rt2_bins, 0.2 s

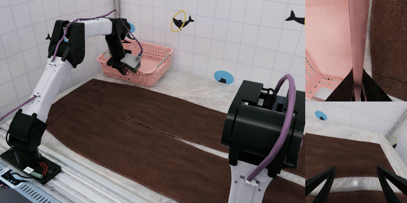R 377 -280 74, 90 -3 -43, 6 -98 19, 93. L 558 395 51, 33 3 -94, -94 -6 -33, 6. Camera -336 -360 613, 71 48 -52, 56 -83 0

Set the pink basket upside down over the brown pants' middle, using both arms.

0 127 130 131 129 128 130 6 128 129 131 128 128 128 255
